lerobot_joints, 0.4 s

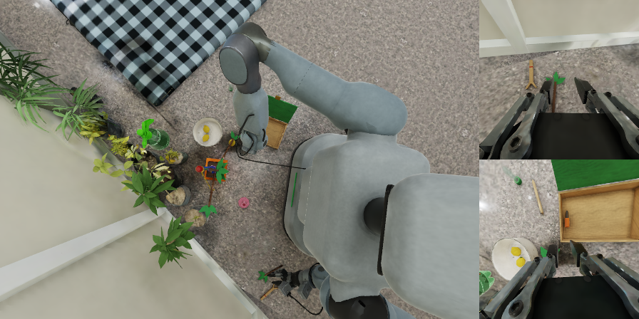R joints 27 67 -127 108 -86 36 -32, 293 -258 126, 12 -26 -96, -96 21 -17, 25. L joints 131 -68 -33 -100 -55 -22 -17, 65 459 107, 60 42 -68, 65 -75 10, 41. Camera 286 -44 1251, 2 -6 -100, -99 -15 -1
{"right_j1.pos": 26.6, "right_j2.pos": 67.4, "right_j3.pos": -127.3, "right_j4.pos": 108.3, "right_j5.pos": -85.9, "right_j6.pos": 36.3, "right_j7.pos": -31.7, "right_grip.pos": 24, "left_j1.pos": 130.7, "left_j2.pos": -68.1, "left_j3.pos": -33.4, "left_j4.pos": -100.2, "left_j5.pos": -54.6, "left_j6.pos": -22.3, "left_j7.pos": -17.1, "left_grip.pos": 40}

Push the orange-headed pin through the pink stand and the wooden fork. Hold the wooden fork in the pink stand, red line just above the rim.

{"right_j1.pos": 18.9, "right_j2.pos": 73.7, "right_j3.pos": -130.6, "right_j4.pos": 101.0, "right_j5.pos": -79.0, "right_j6.pos": 32.7, "right_j7.pos": -36.6, "right_grip.pos": 24, "left_j1.pos": 127.8, "left_j2.pos": -68.3, "left_j3.pos": -35.6, "left_j4.pos": -96.7, "left_j5.pos": -60.1, "left_j6.pos": -18.6, "left_j7.pos": -19.8, "left_grip.pos": 40}
